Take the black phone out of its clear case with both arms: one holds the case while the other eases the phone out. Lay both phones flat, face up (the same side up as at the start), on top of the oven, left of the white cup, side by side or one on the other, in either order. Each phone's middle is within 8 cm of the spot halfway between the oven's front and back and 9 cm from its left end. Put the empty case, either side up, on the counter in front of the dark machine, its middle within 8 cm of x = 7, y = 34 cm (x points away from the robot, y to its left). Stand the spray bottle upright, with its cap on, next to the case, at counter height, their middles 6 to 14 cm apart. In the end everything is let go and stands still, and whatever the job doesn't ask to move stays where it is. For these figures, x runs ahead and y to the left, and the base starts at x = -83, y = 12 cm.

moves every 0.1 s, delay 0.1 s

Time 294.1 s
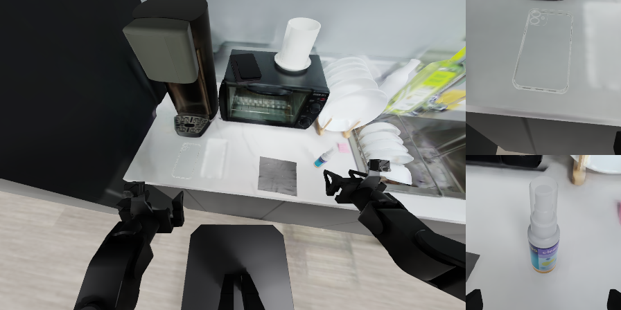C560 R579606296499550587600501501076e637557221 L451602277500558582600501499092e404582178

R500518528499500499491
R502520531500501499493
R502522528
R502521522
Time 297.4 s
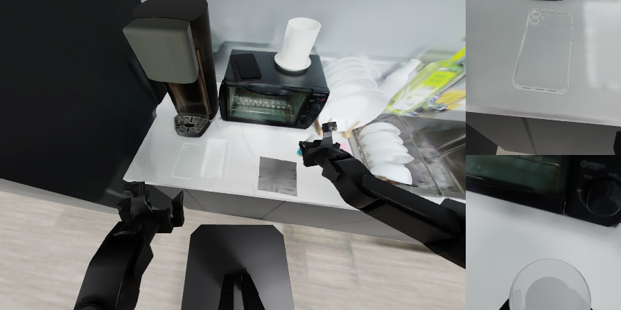C560 R557610326481551584598500522028e626570244 L451602277500558582600501499092e405582178

R435494516502483501490
R435493511503484501490e470519527
R436494507502486500490e466520526
R434496500501488501490
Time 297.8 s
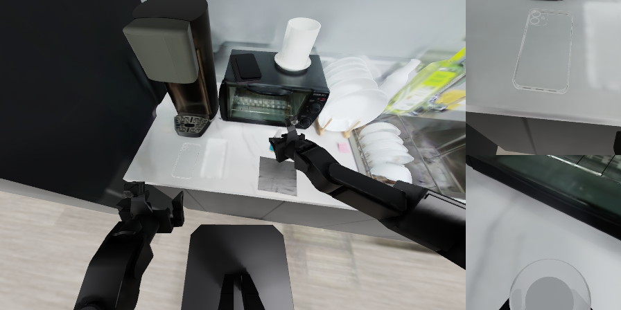C560 R527610329459552575588501547028e612579258 L451602277500558582600501499092e405582178

R434493497503488501490
R434494490502490501490
R435494486502492501490
R435494483501491502490
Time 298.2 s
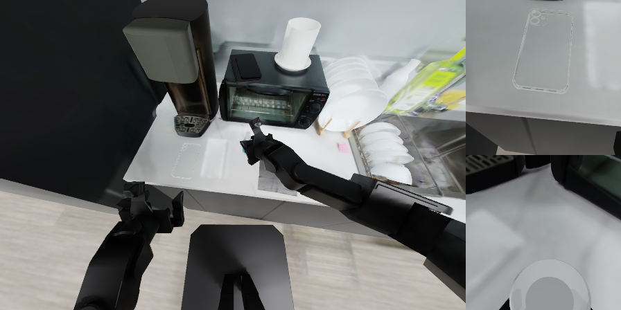C560 R500610325449551569580501560028e596586266 L451602277500558582600501499092e405582178

R438495484502492501490
R452499490502495500490e461514505
R461503492501496501490e468512500
R480509498
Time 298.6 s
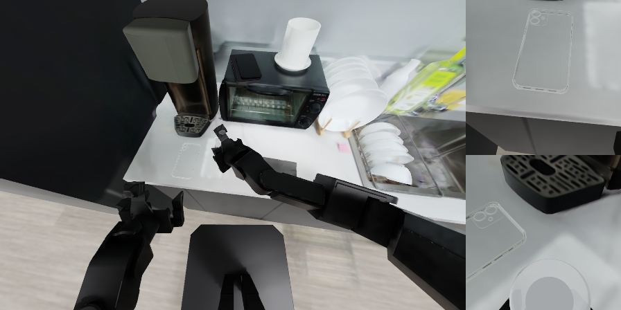C560 R480610319442550564574500567028e582591270 L451602277500558582600501499092e405582178

R492515499
R498515499
R498510500
R498504500
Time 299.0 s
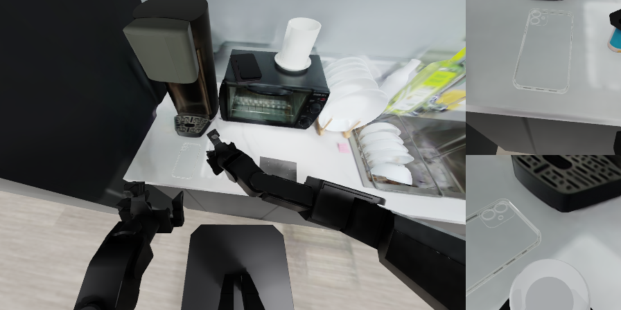C560 R476615319442551564574500567028e577593270 L451602277500558582600501499092e405582178

R499503500
R500503499
R500503499
R501503499
